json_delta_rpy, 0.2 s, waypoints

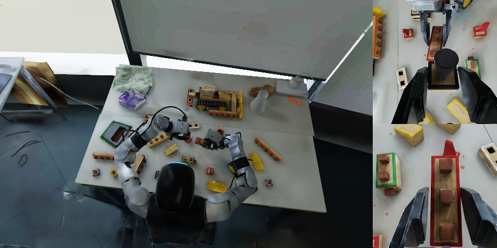R 350 -99 80, 24 74 -63, 96 -27 5, 31. L 332 -9 184, 7 -69 -72, -96 14 -23, 31. Camera -153 -39 1107, 51 3 -86, 7 -100 0

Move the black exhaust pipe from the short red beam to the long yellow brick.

{"right": {"position": {"x": -0.3, "y": -9.9, "z": -18.6}, "rotation": {"roll": -2.6, "pitch": 2.2, "yaw": -1.0}, "grip": 0.00}, "left": {"position": {"x": -1.1, "y": -1.4, "z": 1.9}, "rotation": {"roll": -0.4, "pitch": 0.0, "yaw": -0.4}, "grip": 0.00}}
